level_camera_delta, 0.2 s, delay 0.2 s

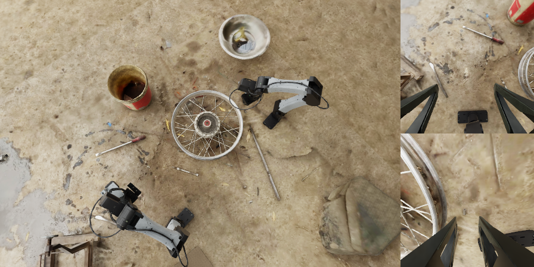R 278 1370 557, -12 99 5, 85 7 53, 40. L -350 1153 13, -35 87 35, 69 -2 72, 98. Camera 1465, 0 97 25, 100 0 0

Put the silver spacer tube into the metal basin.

R505525471500505500501 L500500500
